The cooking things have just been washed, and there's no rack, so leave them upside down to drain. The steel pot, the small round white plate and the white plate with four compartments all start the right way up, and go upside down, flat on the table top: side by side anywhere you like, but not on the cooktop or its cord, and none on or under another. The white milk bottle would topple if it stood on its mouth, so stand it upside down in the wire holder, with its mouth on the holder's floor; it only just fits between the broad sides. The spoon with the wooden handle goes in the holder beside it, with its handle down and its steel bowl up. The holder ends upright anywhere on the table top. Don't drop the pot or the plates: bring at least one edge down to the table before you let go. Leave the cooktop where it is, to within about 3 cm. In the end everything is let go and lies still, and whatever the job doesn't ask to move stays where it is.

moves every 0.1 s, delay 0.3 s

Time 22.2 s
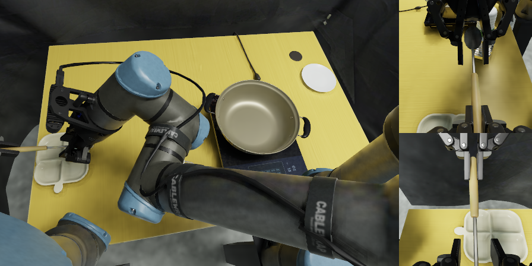C564 R438634298432573489483500599036 L416630294572568512517500401012

R500499500500500500495
R500499500500500500495
R500499500500500500495
hold
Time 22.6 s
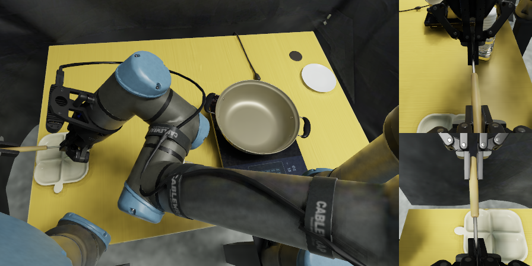C564 R438634298432573489483500599005 L416630294572568512517500401012

L500500500500500500528
L499499500500500500528
L497497500500500500528
L494494499500500500518
L486487498500500500506
L480481497
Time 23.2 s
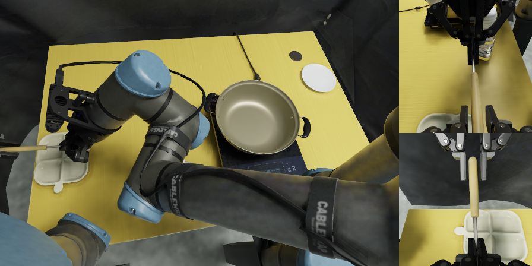C564 R438634298432573489483500599005 L416630294572568512517500401028

R506498500495509497495 L478480497
R513496500489517495495 L481483497
R523492499482532492495 L489490498
R528491498479539491495 L495496499
